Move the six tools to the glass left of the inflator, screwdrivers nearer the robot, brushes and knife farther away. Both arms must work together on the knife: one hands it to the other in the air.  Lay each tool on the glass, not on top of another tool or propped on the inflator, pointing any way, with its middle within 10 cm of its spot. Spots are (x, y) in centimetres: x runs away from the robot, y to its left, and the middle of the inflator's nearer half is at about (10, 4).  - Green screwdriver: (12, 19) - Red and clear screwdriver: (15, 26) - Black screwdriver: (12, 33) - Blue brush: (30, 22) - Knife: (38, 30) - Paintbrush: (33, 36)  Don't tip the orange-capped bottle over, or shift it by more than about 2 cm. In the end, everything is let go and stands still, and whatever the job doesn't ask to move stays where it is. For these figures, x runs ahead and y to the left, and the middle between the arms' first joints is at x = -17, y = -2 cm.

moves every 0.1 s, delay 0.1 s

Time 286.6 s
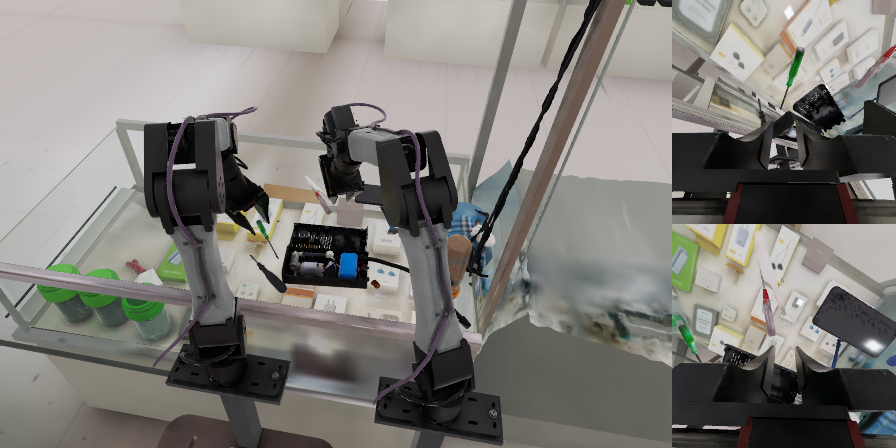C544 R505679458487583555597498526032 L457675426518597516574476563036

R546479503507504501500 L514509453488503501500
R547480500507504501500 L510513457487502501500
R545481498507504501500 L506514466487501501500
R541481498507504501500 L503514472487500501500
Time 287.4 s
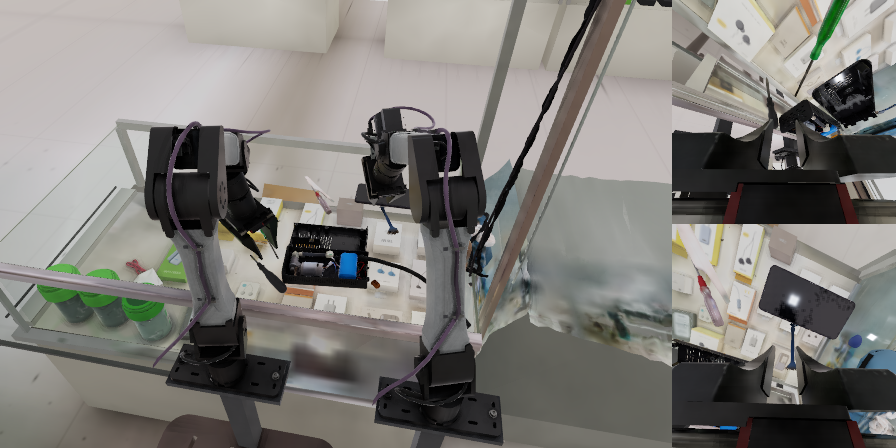C544 R527681456492583556598497518032 L461681416518598504576484563036

R515487497505502501500 L502504480492500501500
R512488498505501501500 L502504480492500501500
R508489499504501501500 L502504480492500501500
R507489499504501501500 L502504480492501501500
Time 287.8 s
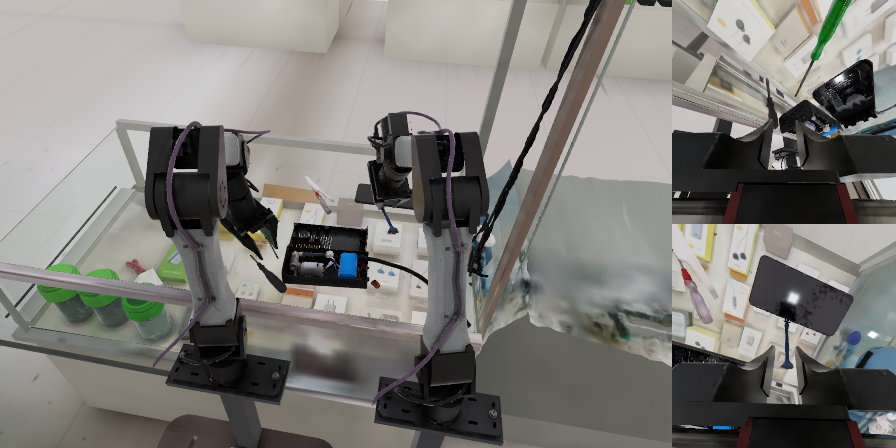C544 R529683455493583555598497517032 L461681416518598503576485563036

R507491499503501501500 L501503482493501500500
R507493499 L500501487495500500500
R508494498 L500500493
R508495498502501500500 L500500497
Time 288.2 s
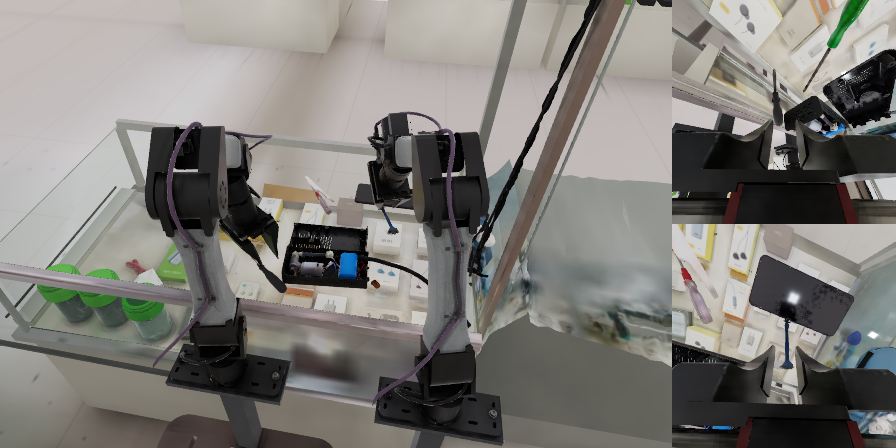C544 R529683456492583555598498517032 L461682411517598497576489564036

R508495498
R507495498
R507495498
R507495497
R507495497
R507495498
R506495498
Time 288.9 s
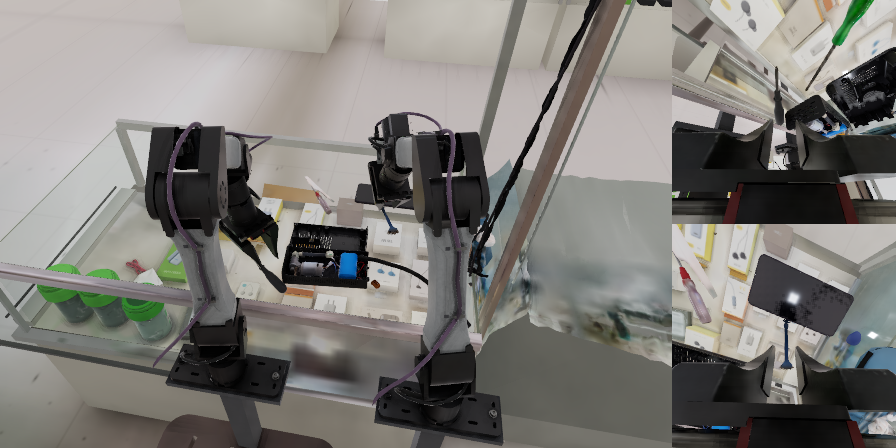C544 R530684455493584555599497517032 L461682411517598496576489564036

R504492500
R502491501
R500489502503500501500
R499491502
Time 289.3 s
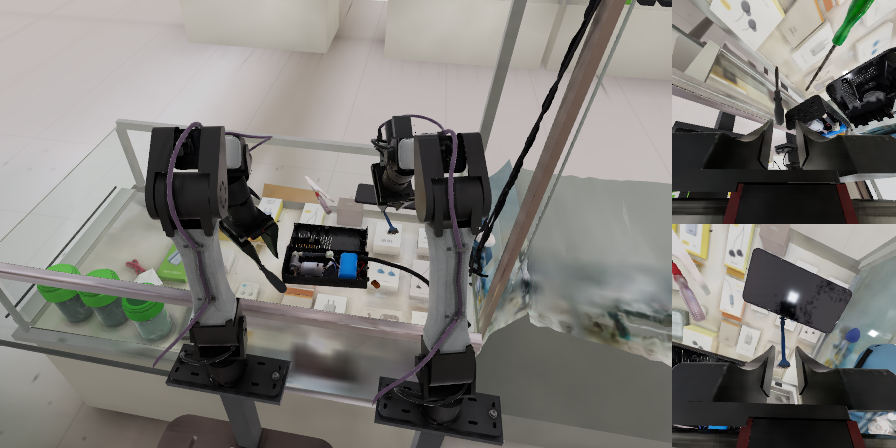C544 R531683455493583556599497516032 L461682411517598496576489564036

R500496501
hold
R500503499
R500503499
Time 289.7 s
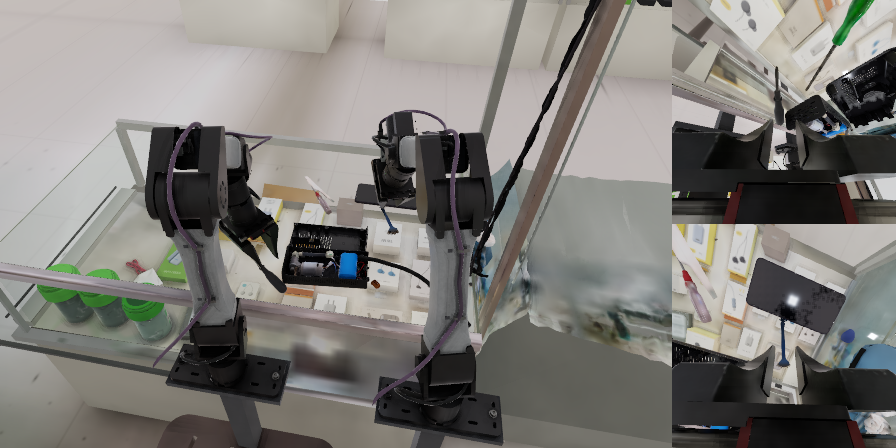C544 R531681455492582557599498516032 L461682411517598496576489564036

R500503499
R500503499
R500503499
R500503499
R500503499
R500503499
R500505499 L500501500
R500507498498500499500 L500503499499500500500
R499513497497499499500 L500510497496500500500
R499518497496499499500 L500515496493500500500
R499519497496499499500 L499515496493500500500
R499523496495499499500 L499516495493500500500
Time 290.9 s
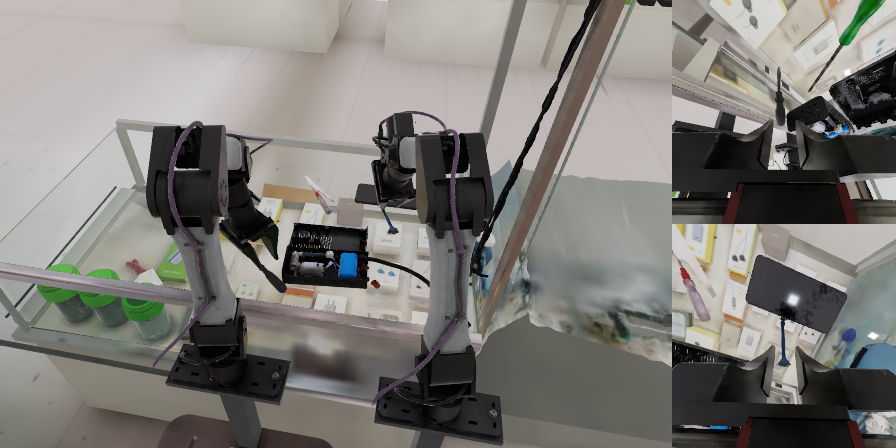C544 R531682455492582556599498516032 L461685410517598491576492564036

R499526496494499499500 L499513496494500500500
R499527496494499499500 L500512496495500500500
R499527496494499499500 L500513496494500500500
R499525496494499499500 L500512496495500500500
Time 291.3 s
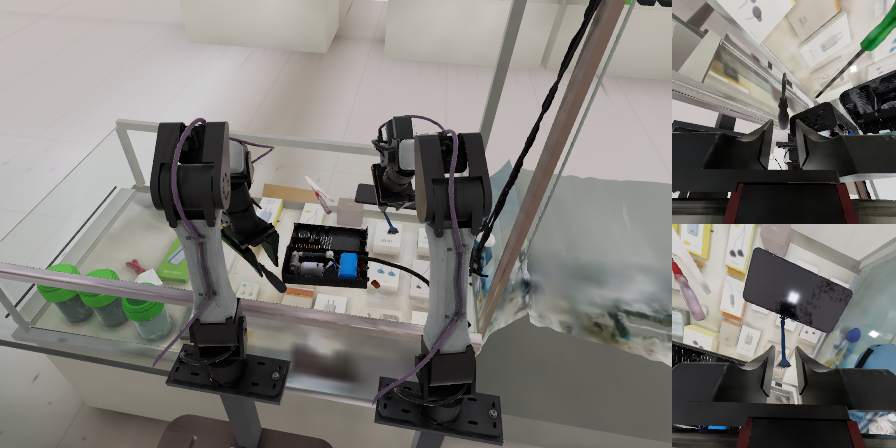C544 R531685454493584554599498517032 L461687408517598486576495565036

R499524496495499499500 L499512496495500500500
R499522496495499499500 L499510497496500500500
R499521496495499499500 L499509498496500500500
R499521497495499499500 L499509498497500500500
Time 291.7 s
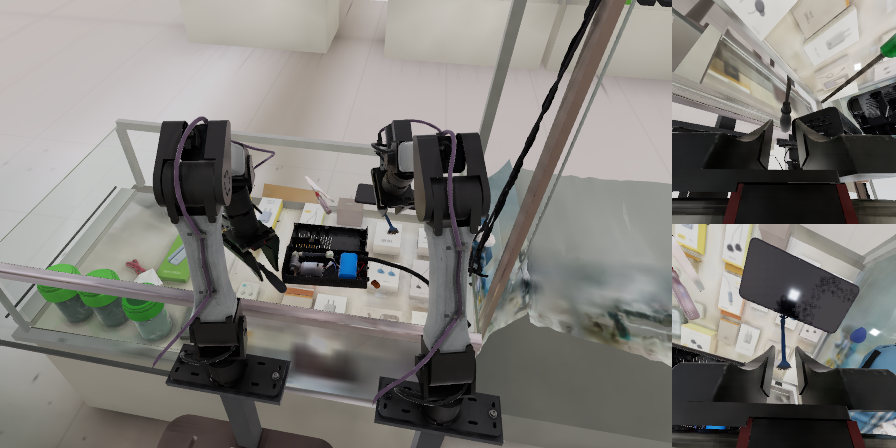C544 R531687454493585553599498517032 L461689407518597483576498565036

R499520497496499499500 L500507499
R499518497496499499500 L500506500
R499515498497499499500 L499505500
R499515498497499499500 L499505500
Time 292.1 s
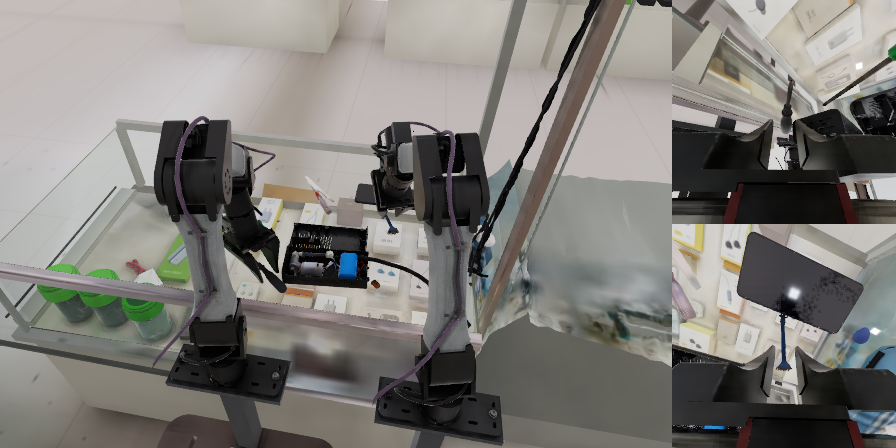C544 R531688453493585552599498517032 L461690407518597482576498565036

R499515498497499499500 L499505500
R499515498497499499500 L500505500
R499514498497499500500 L500504500
R499509498 L499502500
R499504499
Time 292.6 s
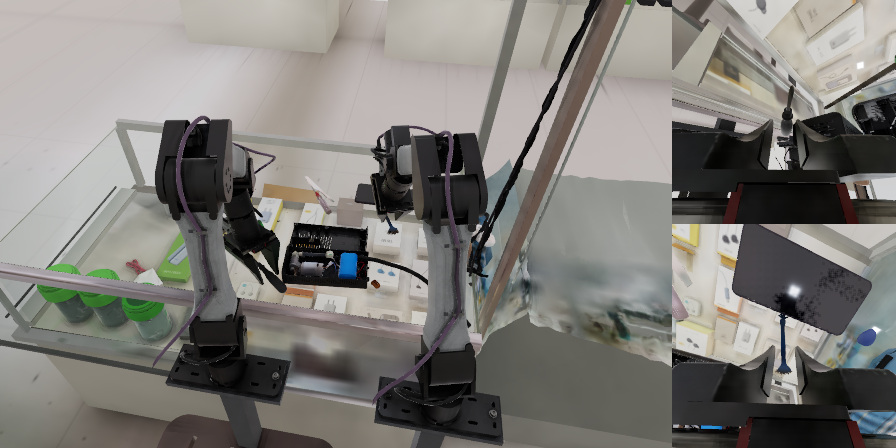C544 R531691453493586550598498517032 L461691407518597481576499565036

R499504499
R499504499
R499504499
R499504499
R500504498
R500504498
R500504498
R500503498
R500503498
R500504498499500500482 L500501500499500500493
R500505498499500500482 L500502500499500500493
R500505497498500500484 L500501500500500500491
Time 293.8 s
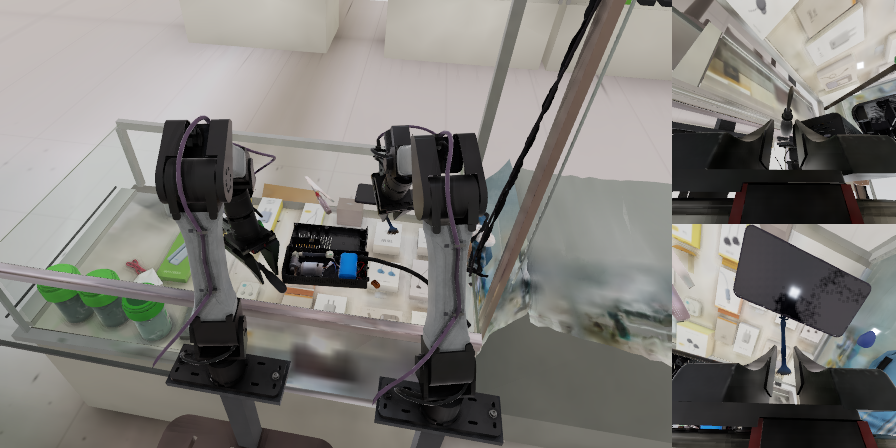C544 R531691454492585552598498518015 L461691407518596480576500565029

R500504495497500500495 L500500501500500500495
R500505495497501500495 L500499501501500500493
R500505495497501500500 L500500501501500500495
R500505495497501500500 L500499501501500500493
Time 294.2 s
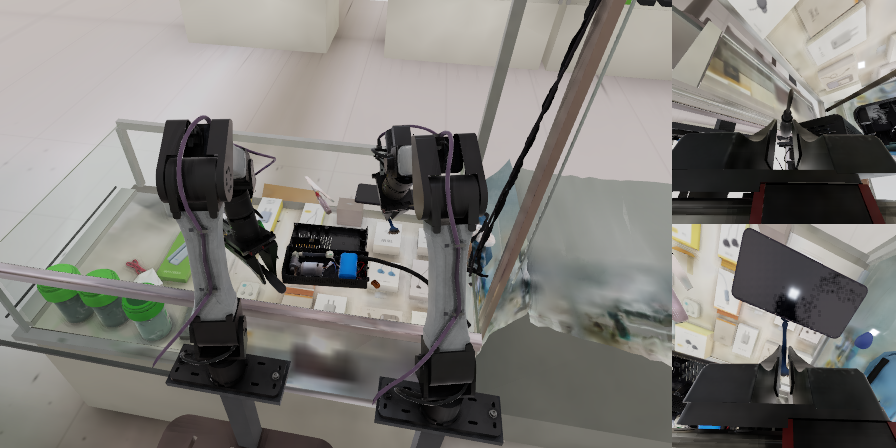C544 R532691454493585552598498518008 L461691407518596480576500565021

R499504495 L500499501501500500495
R499505495497501500492 L500499500500500500481
R499505495497501500492 L500500500500500500484
R499504494497500500493 L500498501501500500486
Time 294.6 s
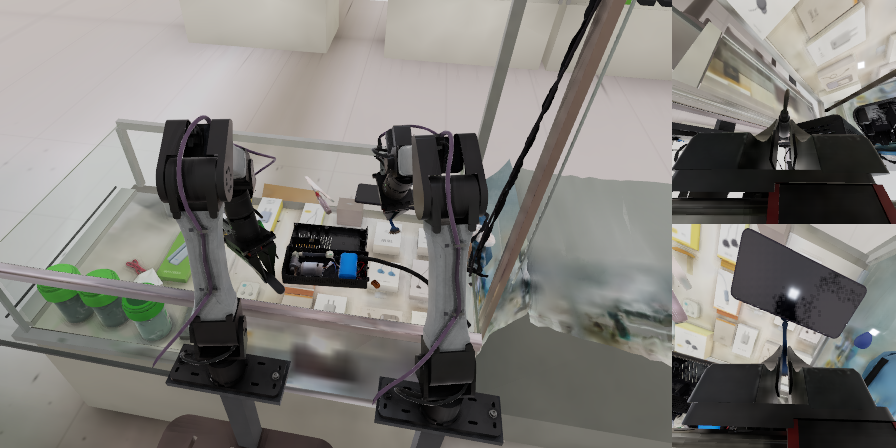C544 R532691454493585552598498518007 L461692407518596480576500565016

R499503494498500500493 L499496501502500500486
R499498491499500500493 L495486503508501501486
R499492489500501500493 L491476505514501501490
R497479490503501501493 L487463508521501502490
R495466492506500501493 L485455511525500502490
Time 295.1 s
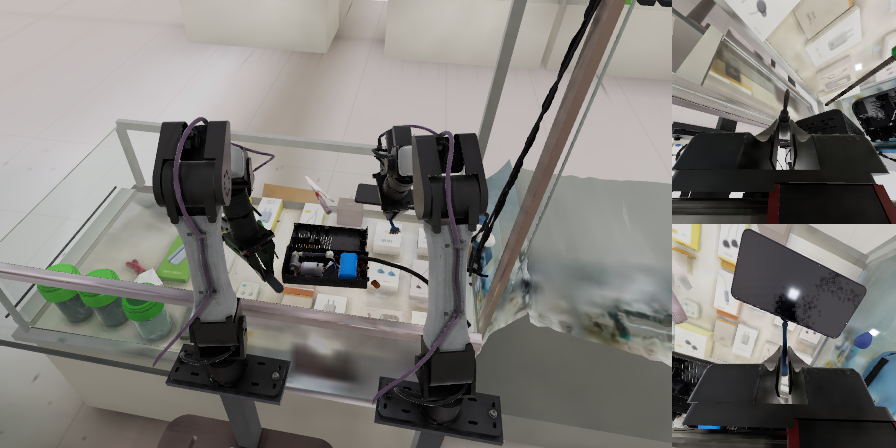C544 R532691454493585553598498518007 L460687407517598489576494565016

R490454496508499501493 L484458514522500503490
R484441504512497501493 L484465515516500503490
R475439513513493500493 L478477519507500503490
R468440520513490499493 L472481525502499502490
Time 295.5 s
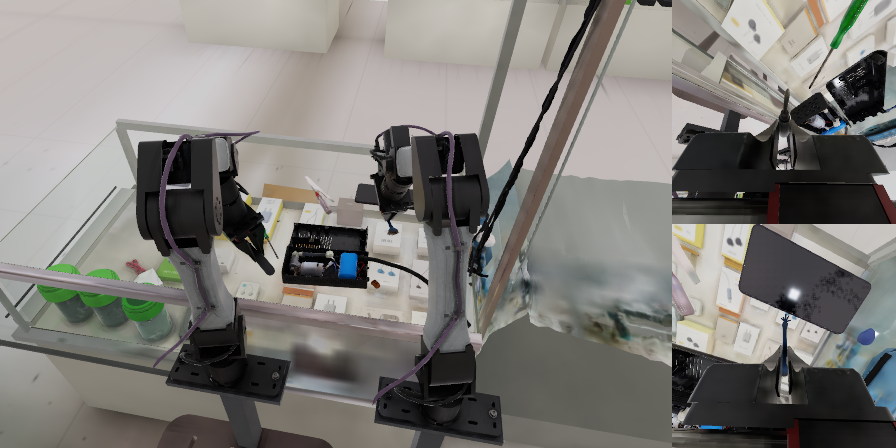C544 R528687453490584554598497522007 L454676412514599508575484564016

R462446526512487499493 L466485531500498502490
R460453527510485498493 L465491528497498502490
R459467523507484497493 L464496523495499501490
R460481516504484496493 L463496521494499501490
